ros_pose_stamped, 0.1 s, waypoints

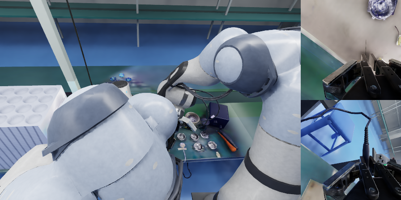R 213 -86 92, -86 31 -41, -22 49 84, 16. L 390 117 14, -1 1 -100, -71 70 1, 14. Camera -87 10 742, 71 -4 -70, -2 -100 4
right_pose: {position: {x: 0.2132, y: -0.0857, z: 0.0917}, orientation: {x: 0.337, y: -0.767, z: -0.374, w: 0.397}}
right_gripper: {position: 0.0156}
left_pose: {position: {x: 0.3896, y: 0.1172, z: 0.0144}, orientation: {x: 0.388, y: -0.922, z: -0.006, w: 0.004}}
left_gripper: {position: 0.0144}

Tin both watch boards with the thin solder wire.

right_pose: {position: {x: 0.2131, y: -0.0858, z: 0.0915}, orientation: {x: 0.339, y: -0.769, z: -0.373, w: 0.394}}
right_gripper: {position: 0.0000}
left_pose: {position: {x: 0.3922, y: 0.1176, z: 0.0072}, orientation: {x: 0.389, y: -0.921, z: -0.001, w: -0.001}}
left_gripper: {position: 0.0148}
